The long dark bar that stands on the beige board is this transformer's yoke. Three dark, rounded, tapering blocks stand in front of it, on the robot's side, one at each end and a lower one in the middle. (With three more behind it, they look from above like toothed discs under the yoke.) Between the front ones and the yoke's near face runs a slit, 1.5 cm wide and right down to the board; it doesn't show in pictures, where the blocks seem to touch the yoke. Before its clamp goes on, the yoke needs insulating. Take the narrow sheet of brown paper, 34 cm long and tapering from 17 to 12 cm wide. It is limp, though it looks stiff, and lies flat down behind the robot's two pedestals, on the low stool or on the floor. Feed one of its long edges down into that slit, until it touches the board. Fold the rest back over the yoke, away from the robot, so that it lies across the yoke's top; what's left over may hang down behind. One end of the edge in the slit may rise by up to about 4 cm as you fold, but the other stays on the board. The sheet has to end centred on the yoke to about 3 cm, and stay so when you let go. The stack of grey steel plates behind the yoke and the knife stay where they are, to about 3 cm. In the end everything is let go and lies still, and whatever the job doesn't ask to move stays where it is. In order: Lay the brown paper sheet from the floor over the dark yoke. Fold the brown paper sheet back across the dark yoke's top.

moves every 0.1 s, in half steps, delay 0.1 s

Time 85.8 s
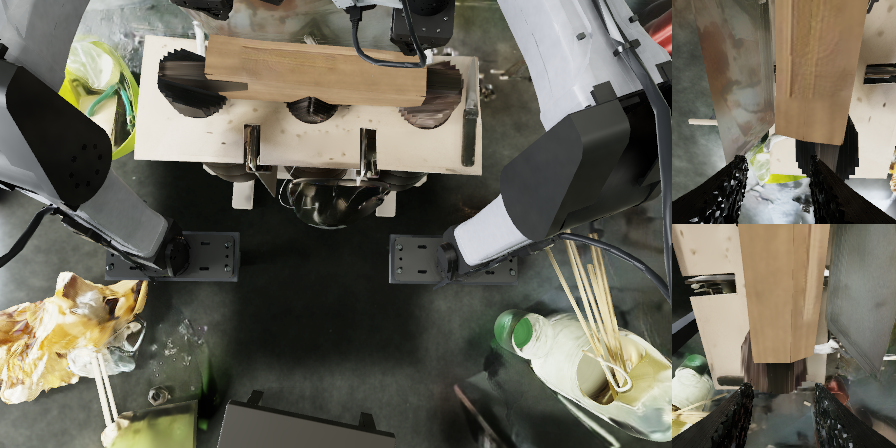C585 R527632322501600502508498600039 L466633333505600507490507401039

R506484505508500497500 L492490491
R503490503 L494496495
R499496501 L496502499
L499504501
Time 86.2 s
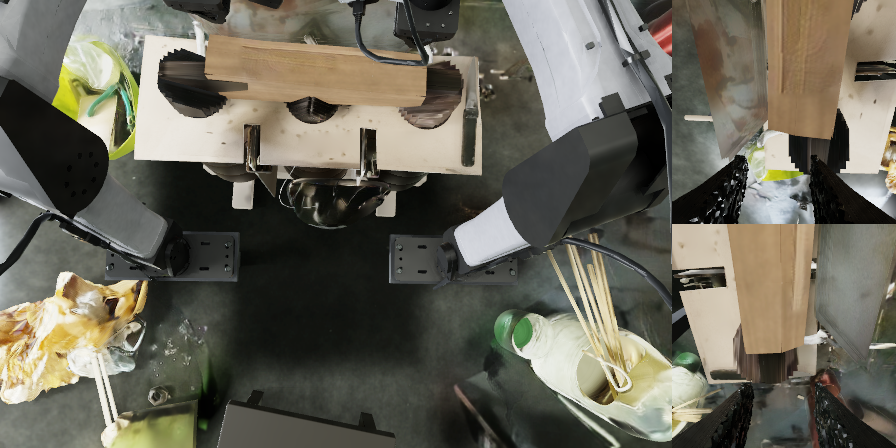C585 R528630323503600506508494599039 L466631331504600507490507401039

L499506501
L499506501
L499504501
L500504500
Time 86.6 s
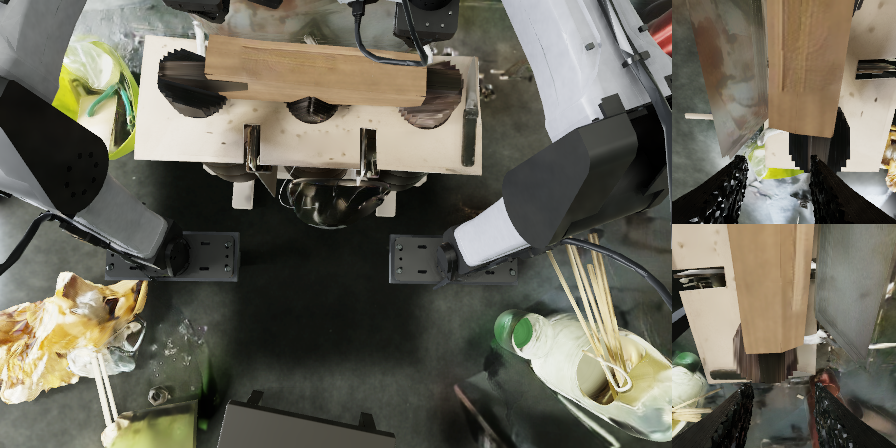C585 R528630323503600506508494599039 L465632331503600507490507401039

L500506500
L500504500
hold
hold
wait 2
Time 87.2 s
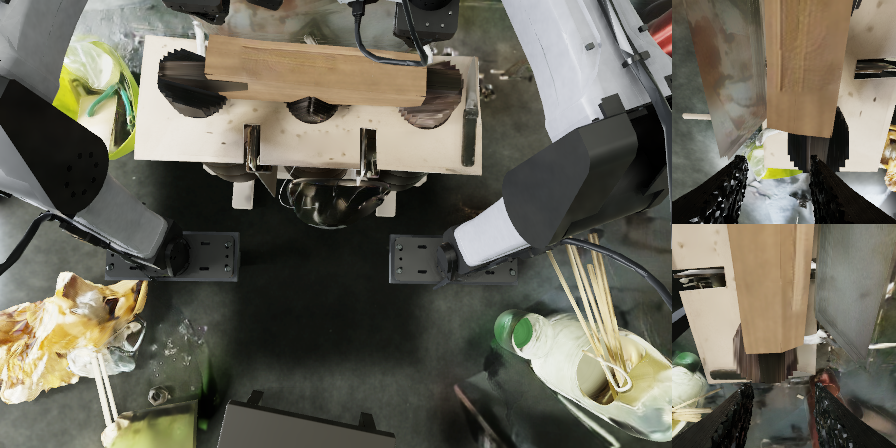C585 R528630323503600506508494599039 L465632331503600506490507401039

hold
hold
hold
hold
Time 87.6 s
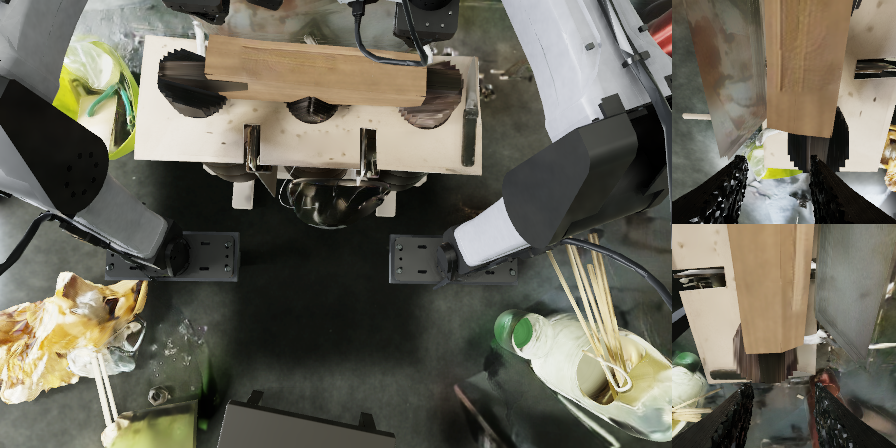C585 R528630323503600506508494599039 L465632331503600506490507401039

hold
hold
hold
hold
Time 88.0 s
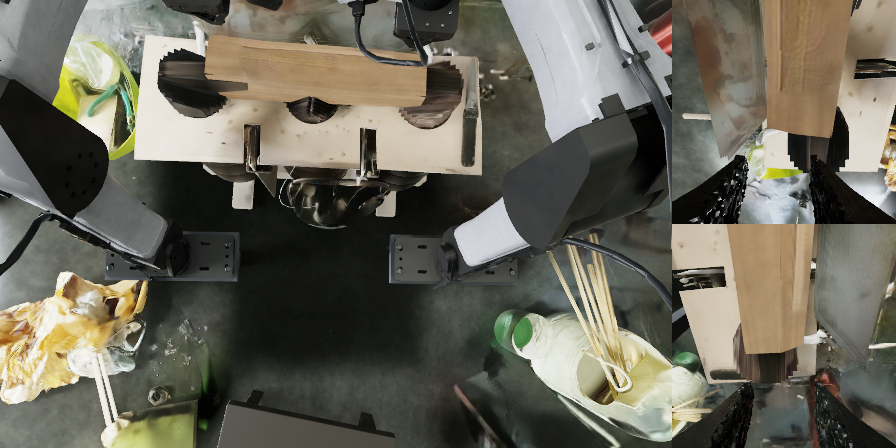C585 R528630323503600506508494599039 L465632331503600506490507401039

hold
hold
hold
